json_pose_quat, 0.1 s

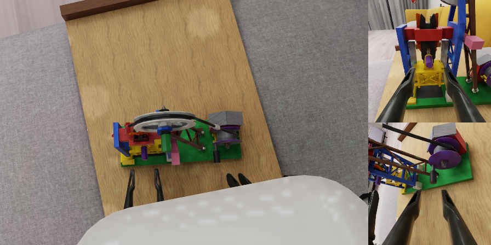R 182 -79 99, 80 34 -50, -9 -76 -65, 23. L 218 73 119, 98 -17 -1, -17 -98 0, 33. Camera 163 17 781, 19 -4 -98, -20 -98 0
{"right": {"position": [0.182, -0.079, 0.099], "rotation": [0.292, -0.845, 0.191, -0.406], "gripper": 0.023}, "left": {"position": [0.218, 0.073, 0.119], "rotation": [0.062, 0.706, -0.061, 0.703], "gripper": 0.033}}

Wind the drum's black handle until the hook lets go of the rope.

{"right": {"position": [0.181, -0.080, 0.100], "rotation": [0.291, -0.845, 0.190, -0.406], "gripper": 0.024}, "left": {"gripper": 0.034}}
